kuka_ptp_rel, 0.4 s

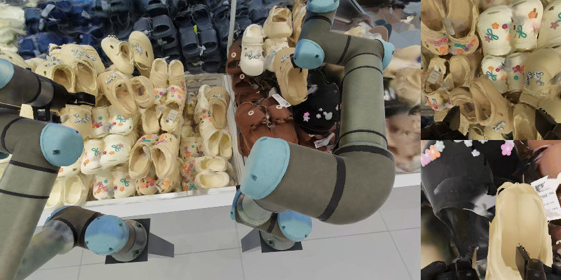R joints 67 -94 94 -110 -101 -22, 531 -442 1297, 22 -29 -93, 7 96 -28, 50. L joints 73 -128 113 -103 -82 -14, 369 369 1343, 48 1 -87, 1 100 1, 88. Camera -106 -26 1891, 50 -3 -87, -6 -100 -1

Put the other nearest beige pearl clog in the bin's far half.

R: PTP_REL {A1 -0.60, A2 0.99, A3 1.98, A4 -2.72, A5 0.29, A6 0.31}
